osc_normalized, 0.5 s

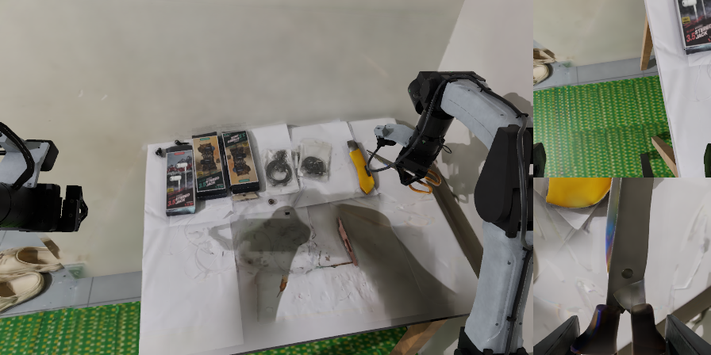R 421 -338 83, 0 0 -100, 75 -66 0, 52. L 277 356 246, 50 0 -87, -8 -100 -4, 97. Camera -75 41 742, 61 -6 -79, -9 -100 0

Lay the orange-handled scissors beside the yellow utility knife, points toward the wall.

[0.292, -0.026, -0.072, -0.007, -0.001, -0.572, 0.77, 0.000, 0.000, 0.000, 0.000, 0.000, 0.000, -1.00]
